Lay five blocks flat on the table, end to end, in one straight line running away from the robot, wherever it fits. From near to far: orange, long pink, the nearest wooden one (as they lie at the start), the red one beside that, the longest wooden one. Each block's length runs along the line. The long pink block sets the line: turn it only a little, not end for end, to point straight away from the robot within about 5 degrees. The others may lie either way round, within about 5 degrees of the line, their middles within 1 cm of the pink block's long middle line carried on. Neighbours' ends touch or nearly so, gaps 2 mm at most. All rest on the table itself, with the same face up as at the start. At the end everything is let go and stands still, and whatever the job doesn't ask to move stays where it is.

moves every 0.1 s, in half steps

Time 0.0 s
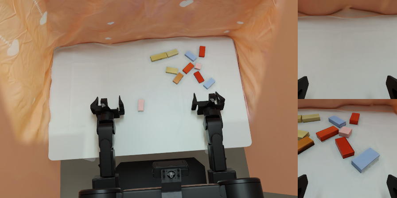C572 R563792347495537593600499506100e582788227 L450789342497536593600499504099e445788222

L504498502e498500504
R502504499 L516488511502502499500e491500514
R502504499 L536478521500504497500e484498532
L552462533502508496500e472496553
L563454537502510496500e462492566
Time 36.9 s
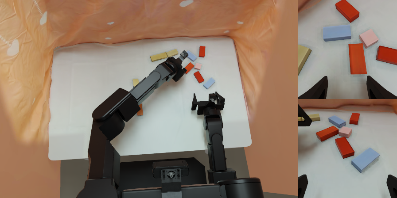C572 R563792347495537593600499506100e582788227 L539790380551572547567501426049e454741309

L546504508499494498500
L529502508499494498500
L508510514500494500500
L504512512
L504512509500496500500
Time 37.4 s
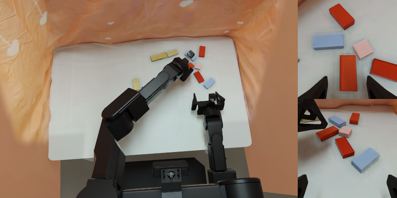C572 R563792347495537593600499506100e582788227 L545793381550572549570500429049e463741309

L508510507
L511510504
L506512505502498499500
L505512506
L504510502
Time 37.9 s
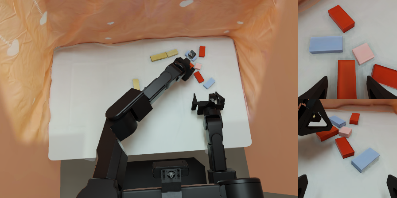C572 R563792347495537593600499506100e582788227 L547795383550571550571500430049e466741309

L500508500
hold
hold
hold
hold
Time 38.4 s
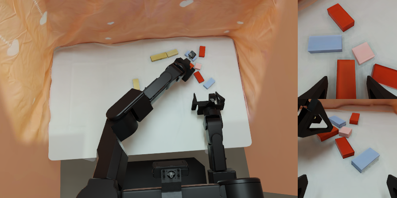C572 R563792347495537593600499506100e582788227 L547795383550571550571500430049e467742309

hold
L494506499
L490514497500502500500
L490520497
L488524501
L490528503
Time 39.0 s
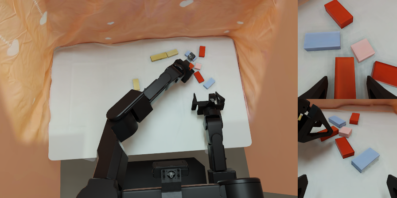C572 R563792347495537593600499506100e582788227 L547799382551570550570499429049e467742309

L491530502
L499522498
L505512496
L506504498
L504502499
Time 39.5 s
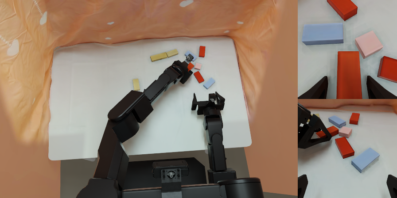C572 R563792347495537593600499506100e582788227 L546802382550571550571500429049e468743308

hold
L504498499
L506496498500500500492
L506496498500500500492e502488506
L506496498500502500490e502488506
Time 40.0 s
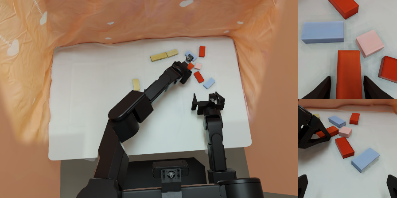C572 R563792347495537593600499506100e582788227 L546803382550571550571499430040e468743308

L502496499500502503495
L498492504501498502478
L501494502500500497481
L501496502500500497491
L497500502500498500492
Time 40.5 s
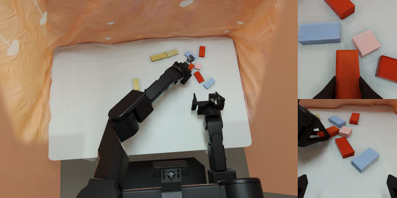C572 R563792347495537593600499506100e582788227 L546803382550571550570500429026e469742309

L497500502500498500492
hold
L495494504
L492488506
L493480508
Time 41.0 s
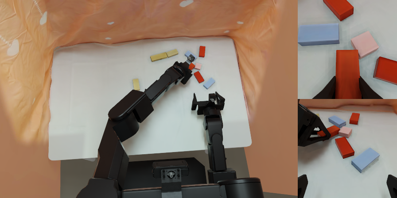C572 R563792347495537593600499506100e582788227 L547802381550571549570500429026e468742309

L487480512
L481480514
L481480512
L484464509500496500490
L486450508502494499490
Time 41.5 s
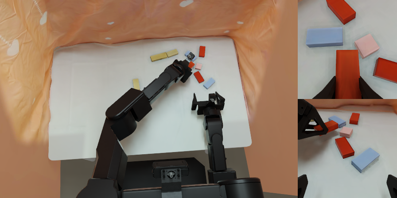C572 R563792347495537593600499506100e582788227 L546797382549572549571500430025e465741310

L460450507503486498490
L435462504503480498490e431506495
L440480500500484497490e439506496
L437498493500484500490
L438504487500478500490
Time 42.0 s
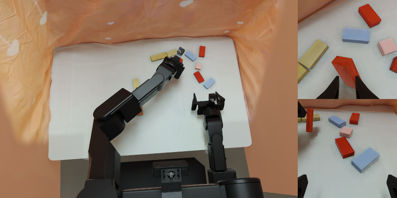C572 R563792347495537593600499506100e582788227 L533789384540571558582500443017e454741309

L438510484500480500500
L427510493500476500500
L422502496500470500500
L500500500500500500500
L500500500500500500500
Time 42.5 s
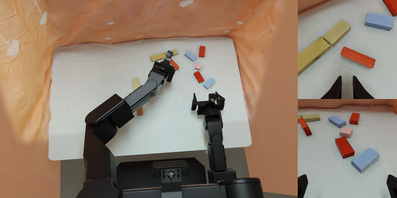C572 R563792347495537593600499506100e582788227 L521791382531572562590499456014e446746305

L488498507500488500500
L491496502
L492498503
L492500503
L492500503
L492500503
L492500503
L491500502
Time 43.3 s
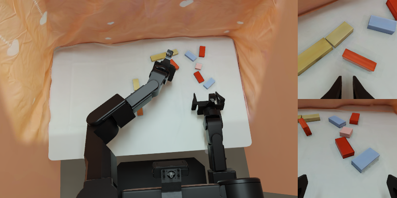C572 R563792347495537593600499506100e582788227 L521790382530571563591499458014e447746305

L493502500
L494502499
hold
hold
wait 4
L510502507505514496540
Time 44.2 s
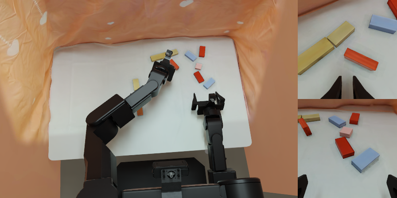C572 R563792347495537593600499506100e582788227 L522790382532570563590499455021e446746305

L522504516511528492540
L511510522511526492540
L498514524510524493532
L498512527510526493520
L496508528511522494508
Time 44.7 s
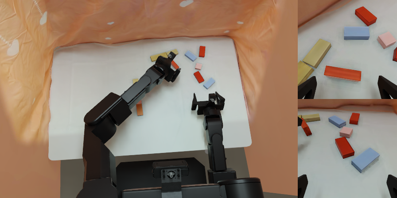C572 R563792347495537593600499506100e582788227 L528791384557559558572498431078e445744306

L492510523506512498500
L499512516503508500500
L511508514504510499500
L514504515504510499500
L521502514506512498500
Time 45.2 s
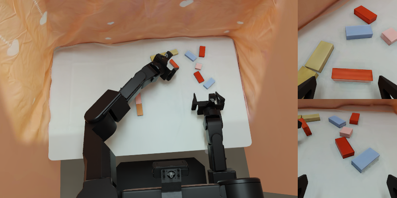C572 R563792347495537593600499506100e582788227 L527794387564555554565499424078e446742307

L524500512506510498500
L514500509
L512496506
L514492502
L514492502
L514492502
L517492502
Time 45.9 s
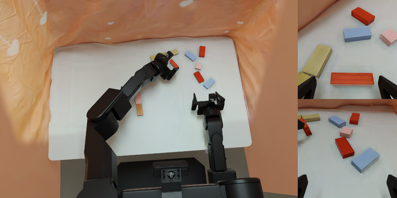C572 R563792347495537593600499506100e582788227 L528795388565554554563500423078e449741308

L514492502
L508494501
hold
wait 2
L503508500
L504516502
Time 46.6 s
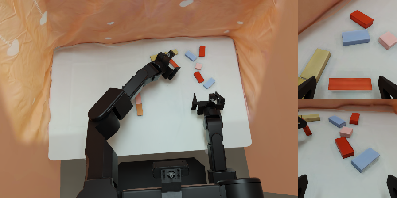C572 R563792347495537593600499506100e582788227 L529795388566553554563501422078e450740309

L504524499
L502526499
L499530496
L496534498
L499530496
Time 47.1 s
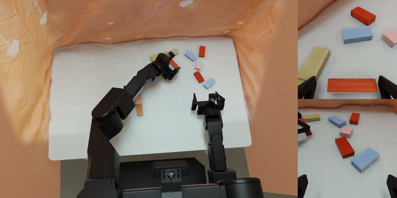C572 R563792347495537593600499506100e582788227 L530798389566553554563502422078e453740309

L500526493
L501520492
L501518492
L501516492
L503512490
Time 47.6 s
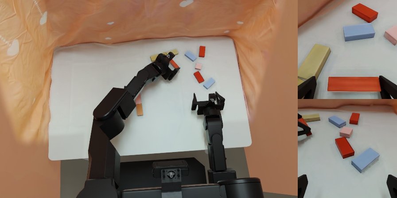C572 R563792347495537593600499506100e582788227 L529800390565553554563502423078e455740309

L503512490497502500492
L503512490497502500492
L499510496497500500491
L499506496
L500500500500500500479
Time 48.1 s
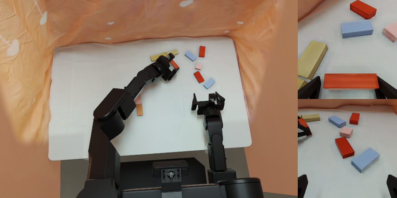C572 R563792347495537593600499506100e582788227 L530801389566553553563501422062e455741309

L502498499500500500481
L502498499500500500491
L502498499500500500491
L502500499500500500491
L502492499
L502484499
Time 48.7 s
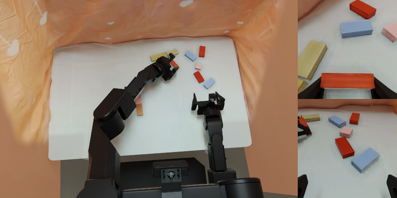C572 R563792347495537593600499506100e582788227 L530801388565554553562501422057e454741309

L500476500
L494474502
L468466507498500504490
L447458510493500508490
L424460512492502513490
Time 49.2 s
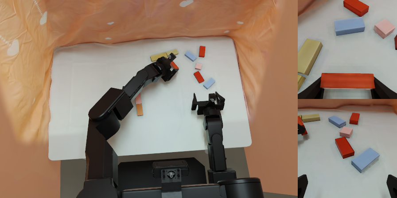C572 R563792347495537593600499506100e582788227 L528798385564561547560500420057e449740309

L417462513492504519490
L428474511494502515490
L429482509492502516490
L423490498485506524490
L432486506492504519490
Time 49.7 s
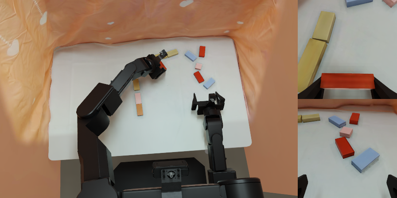C572 R563792347495537593600499506100e582788227 L512795384554576536554501416057e441733310

L425482514492502519490
L420492503485504526490
L430492513492498519490
L420490517493498518490
L411496505485502524490
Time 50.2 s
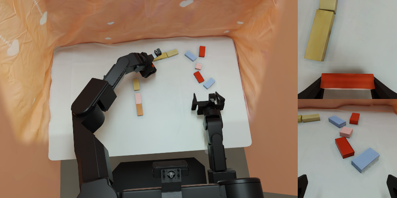C572 R563792347495537593600499506100e582788227 L500795381541588523547501412057e438727312

L420490513490498520490
L420490517495496516490
L425498507492500516490
L428500507491498514490
L434496512494494512490
